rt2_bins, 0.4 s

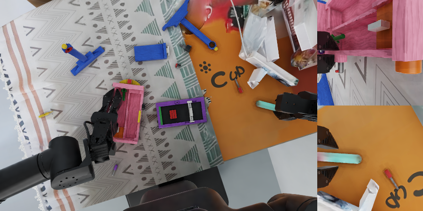R 130 -470 69, 0 2 -100, 88 -48 -1, 35. L 356 79 39, 65 -30 -70, 42 91 0, 7. Camera 271 -55 808, -1 -1 -100, -31 -95 1

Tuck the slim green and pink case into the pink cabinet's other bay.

0 123 120 127 126 127 121 169 128 128 128 128 128 128 255
